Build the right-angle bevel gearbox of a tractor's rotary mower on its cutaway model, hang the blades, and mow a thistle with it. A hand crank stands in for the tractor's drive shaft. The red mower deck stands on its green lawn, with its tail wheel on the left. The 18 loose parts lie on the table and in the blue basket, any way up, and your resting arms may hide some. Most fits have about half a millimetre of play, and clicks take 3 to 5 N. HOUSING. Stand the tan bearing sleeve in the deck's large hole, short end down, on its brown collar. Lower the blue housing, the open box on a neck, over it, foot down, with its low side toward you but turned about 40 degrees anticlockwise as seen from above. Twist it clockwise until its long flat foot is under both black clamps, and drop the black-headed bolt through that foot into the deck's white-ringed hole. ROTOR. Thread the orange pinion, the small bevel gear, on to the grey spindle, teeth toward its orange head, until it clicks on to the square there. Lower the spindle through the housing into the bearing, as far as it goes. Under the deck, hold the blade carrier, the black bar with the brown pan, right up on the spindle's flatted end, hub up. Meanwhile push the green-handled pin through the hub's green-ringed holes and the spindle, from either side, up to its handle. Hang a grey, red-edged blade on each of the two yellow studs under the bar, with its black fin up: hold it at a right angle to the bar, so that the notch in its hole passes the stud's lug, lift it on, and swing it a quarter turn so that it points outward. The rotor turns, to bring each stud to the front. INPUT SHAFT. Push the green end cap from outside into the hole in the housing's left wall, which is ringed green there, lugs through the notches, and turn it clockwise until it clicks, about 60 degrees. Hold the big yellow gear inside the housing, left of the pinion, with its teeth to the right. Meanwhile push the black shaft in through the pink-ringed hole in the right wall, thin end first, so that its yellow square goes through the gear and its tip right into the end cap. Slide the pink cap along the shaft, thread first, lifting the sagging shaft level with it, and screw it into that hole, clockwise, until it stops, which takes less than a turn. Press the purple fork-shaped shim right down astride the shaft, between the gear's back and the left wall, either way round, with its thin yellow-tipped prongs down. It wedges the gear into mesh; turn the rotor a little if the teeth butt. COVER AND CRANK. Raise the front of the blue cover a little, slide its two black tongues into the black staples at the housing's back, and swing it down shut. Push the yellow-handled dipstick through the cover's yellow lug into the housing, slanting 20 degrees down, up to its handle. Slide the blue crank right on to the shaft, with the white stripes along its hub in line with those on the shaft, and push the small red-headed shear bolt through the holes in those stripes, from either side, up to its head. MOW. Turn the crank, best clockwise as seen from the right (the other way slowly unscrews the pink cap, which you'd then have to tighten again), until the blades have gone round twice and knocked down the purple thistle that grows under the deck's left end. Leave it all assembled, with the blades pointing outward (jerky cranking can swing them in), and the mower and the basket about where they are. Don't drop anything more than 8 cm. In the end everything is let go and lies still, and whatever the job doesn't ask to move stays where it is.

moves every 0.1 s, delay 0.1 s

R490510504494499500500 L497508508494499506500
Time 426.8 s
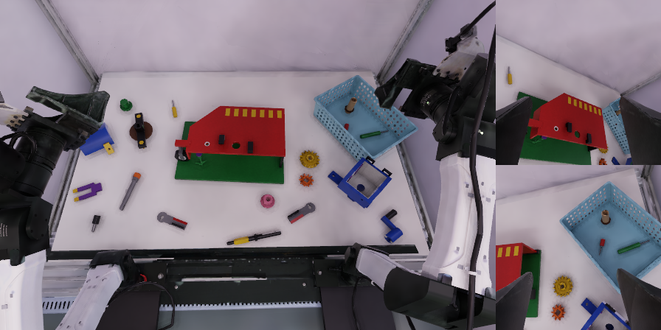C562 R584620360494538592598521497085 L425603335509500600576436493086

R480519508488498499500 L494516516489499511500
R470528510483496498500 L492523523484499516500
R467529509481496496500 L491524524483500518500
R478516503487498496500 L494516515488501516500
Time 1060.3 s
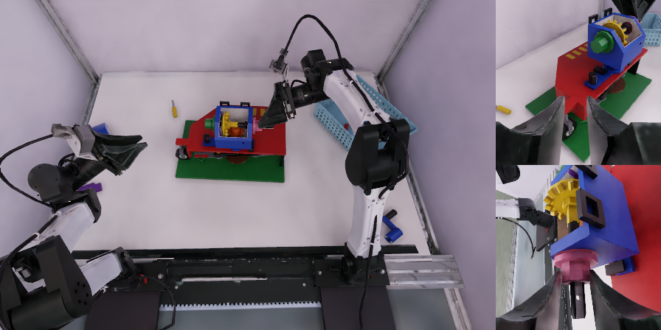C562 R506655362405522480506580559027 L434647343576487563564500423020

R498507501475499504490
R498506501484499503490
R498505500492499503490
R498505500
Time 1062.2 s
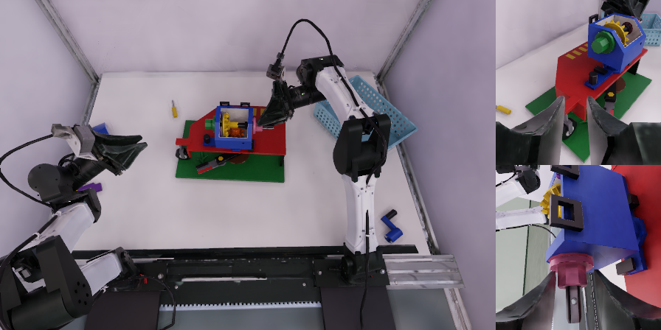C562 R506657363404516475503590544038 L434647343576487563564500423020

R499500495506499497500
R498499494515499496500
R497497496525498495500
R497496496531499494500
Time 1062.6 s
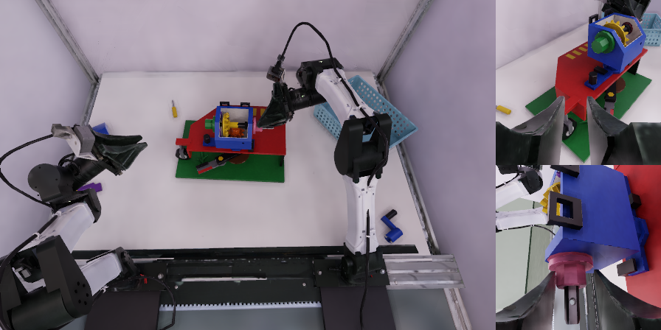C562 R506658361404515476502588547038 L434647343576487563564500423020

R498494500534499495500
R500493503535500496500
R501490507535501498500
R502488507535501499500
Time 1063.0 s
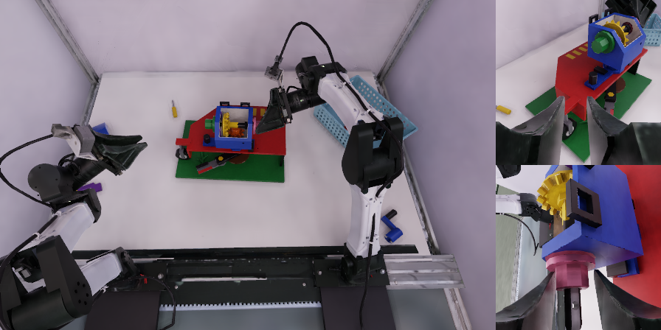C562 R505659360405524479503573568038 L434647343576487563564500423020

R502487506535501499500
R502485506535501499500
R502484505535502499500
R502483505535502500500
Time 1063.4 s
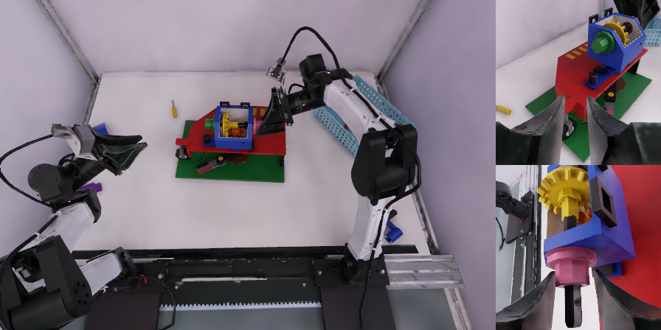C562 R505659360405529486504552585038 L434647343576487563564500423020

R501482506536502500500
R501482507536501500500
R500483507536501499500
R500484506536501499500
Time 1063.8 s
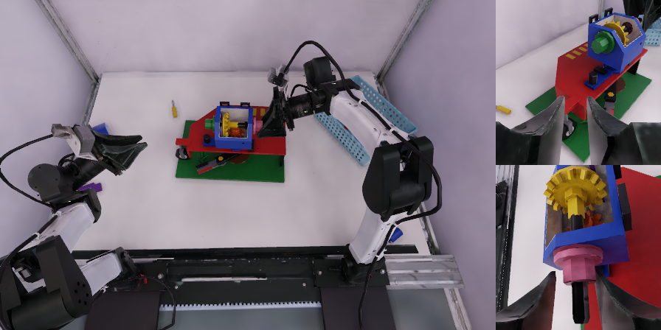C562 R506658359405532494503527596038 L434647343576487563564500423020

R500485506536502499500
R501484506536502499500
R501483506536502500500
R500482506535502500500
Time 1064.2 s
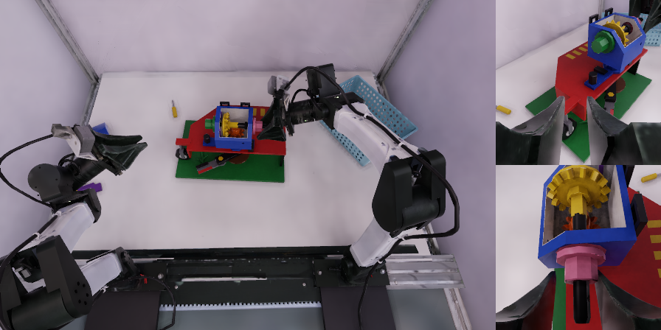C562 R506659359406534503503499600038 L434647343576487563564500423020

R500482504535501500500
R499481503535501500500
R499480502535501500500
R499480501535501501500
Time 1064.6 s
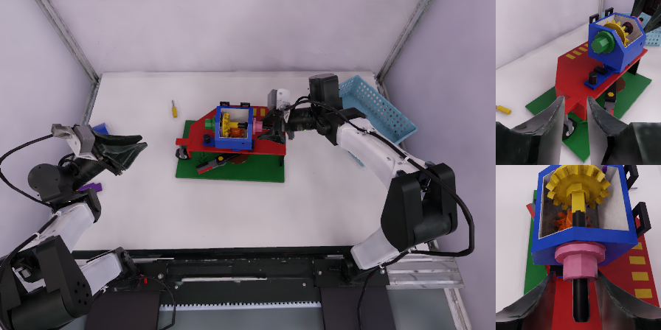C562 R506660360407533513503470595038 L434647343576487563564500423020

R499480499534500501500
R498480498534499501500
R498480497533499501500
R497480496533499501500
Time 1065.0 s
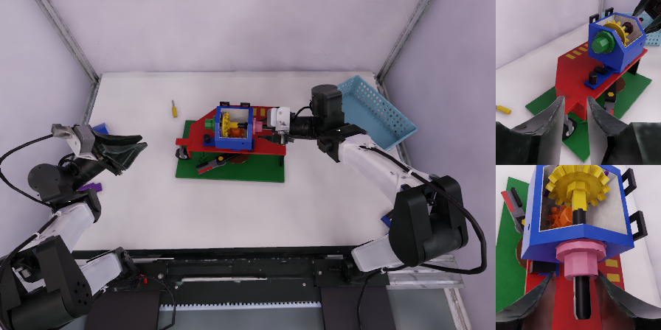C562 R507660360407529523503444583038 L434647343576487563564500423020

R497481495532499501500
R496482495532498501500
R496483494532498501500
R495483493531497501500
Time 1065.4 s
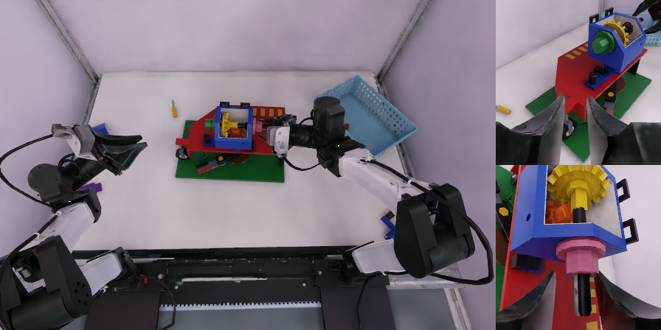C562 R507659361408523531502423563038 L434647343576487563564500423020

R495484492530497501500
R494484491522497502500
R494484491515496503500
R493484491509496503500
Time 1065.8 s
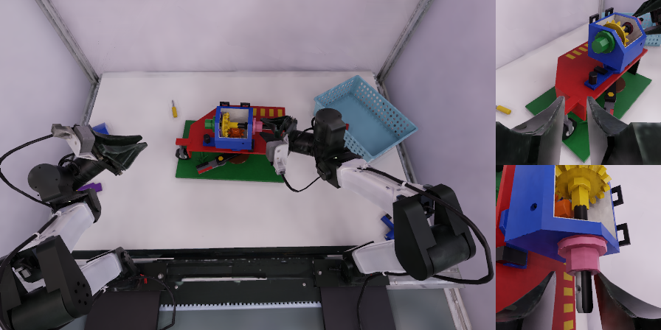C562 R508659361408517536501411546038 L434647343576487563564500423020

R493484491506496503500
R493485491504496503500
R493485491504496503500
R493485491504496503500
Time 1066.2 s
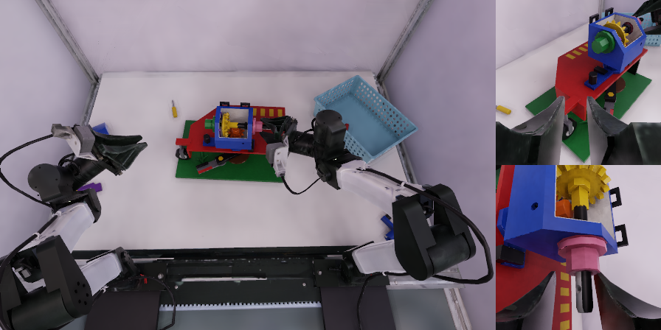C562 R508659361408517536501410544038 L434647343576487563564500423020

R493486491504496503500
R496491494502497502500
R505499505
R508503509498504500500
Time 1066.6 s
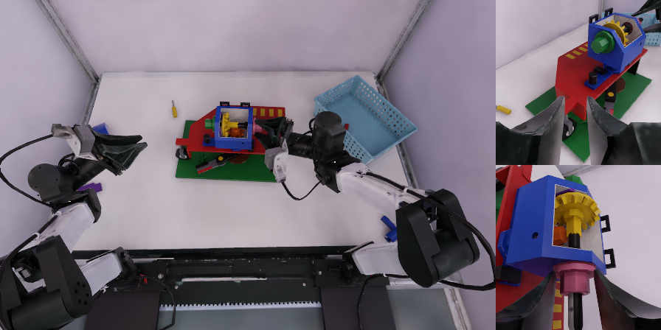C562 R504655356405512529500408540038 L434647343576487563564500423020

R507503508498504500500
R506503508498504500500
R505503507498504500500
R504504505498503499500
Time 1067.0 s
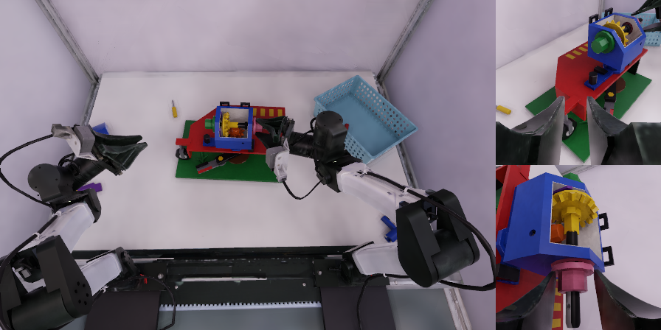C562 R505654357405512530501409540038 L434647343576487563564500423020

R503504505
R502503504
R501503503
R501503503
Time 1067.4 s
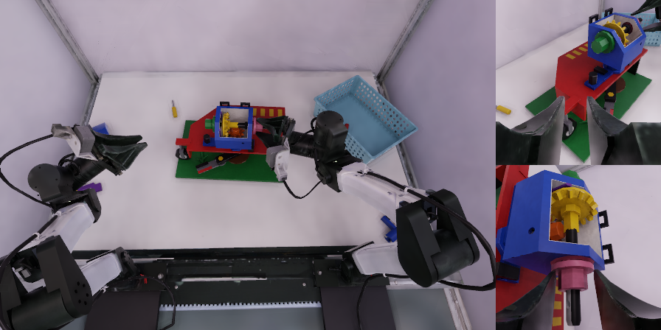C562 R505655357406512531502409541038 L434647343576487563564500423020

R501502502
hold
hold
R499498500
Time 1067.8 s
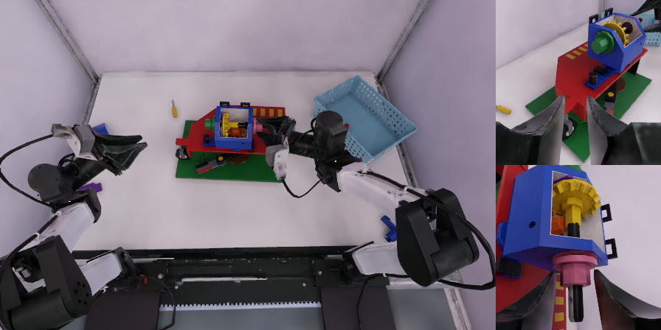C562 R506656358407514533502409542038 L434647343576487563564500423020

R499497500
R498496500
R498496500
R498496500
R499496500
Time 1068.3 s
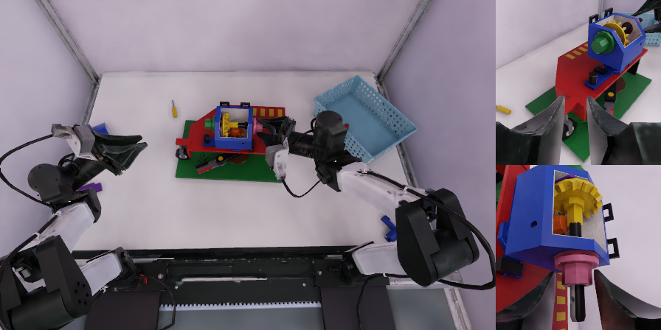C562 R506656358407514533501409542038 L434647343576487563564500423020

R499498499
R499499499501499501462
R499499499501499501462
R499499499501499501471
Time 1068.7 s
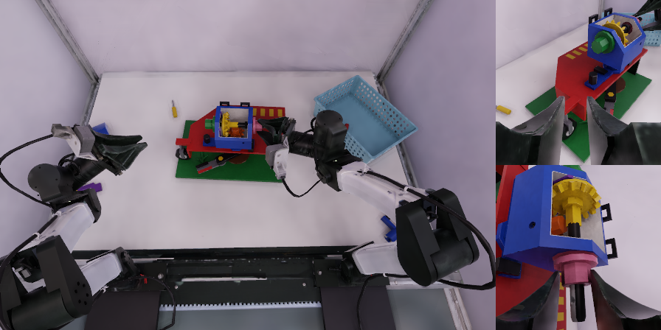C562 R506656359407514533502409542030 L434647343576487563564500423020

R499499499501499500471
R499499499501499500471
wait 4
R498496499493499502490
R497493500484499503490
R498495501477499503490
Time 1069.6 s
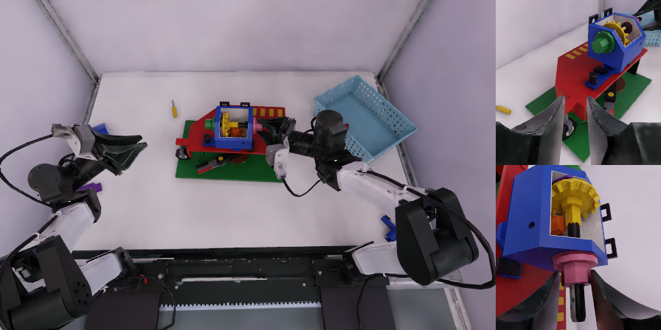C562 R506656359406514532502411545030 L434647343576487563564500423020

R499497502471500503490
R500497502470500503490
R500496502469501503490
R500496501470501503490
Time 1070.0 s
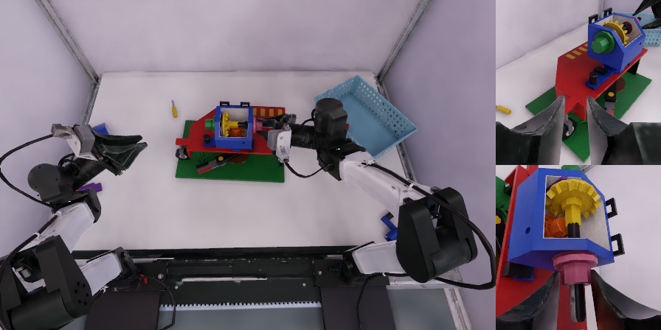C562 R506655359406521526503426567030 L434647343576487563564500423020

R500496501470501502490
R499496501471501502490
R499496501471501502490
R499497501471501502490
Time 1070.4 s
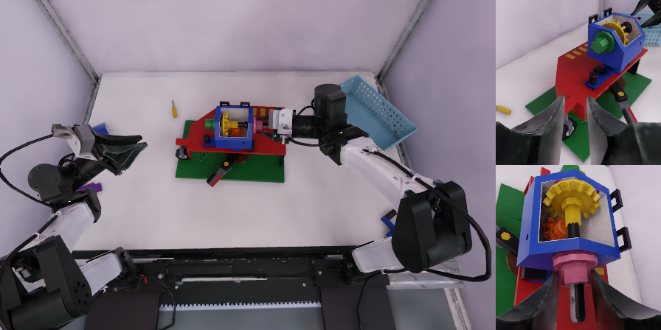C562 R506655360406527520503448585030 L434647343576487563564500423020

R499497501472501502490
R498497501472501501490
R498497501472501501490
R498498501472501501490
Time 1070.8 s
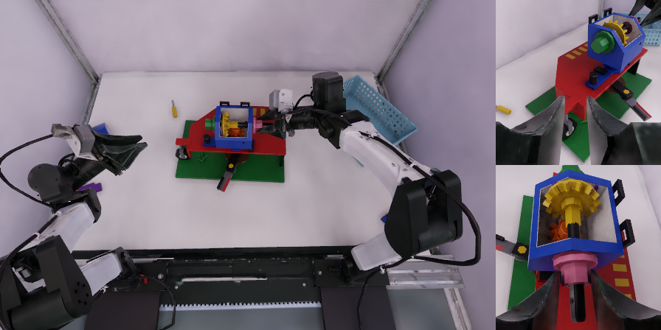C562 R506655360406530512504473596030 L434647343576487563564500423020

R498498501471501502490
R499498501471501502490
R499498501471501502490
R499498501471501502490
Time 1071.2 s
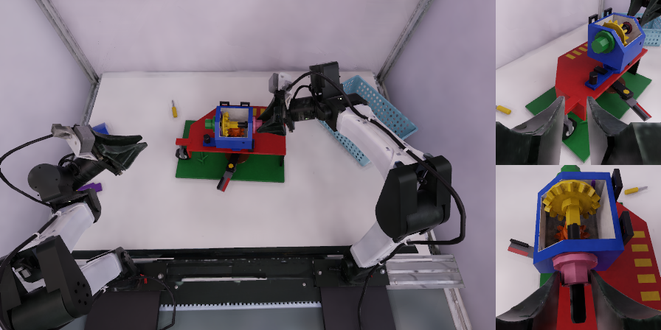C562 R506655361405532503504501600030 L434647343576487563564500423020

R499499501471501501490
R499499501470500501490
R499499501470500501490
R499499501471500502490
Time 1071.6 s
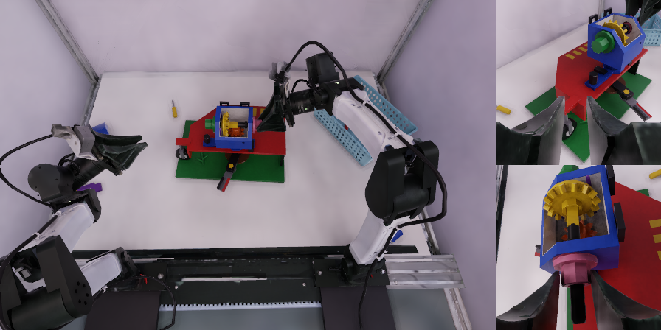C562 R506655362405531494504531595030 L434647343576487563564500423020

R499499501472501502490
R499499501472501502490
R499500501471500502490
R499500500470500502490
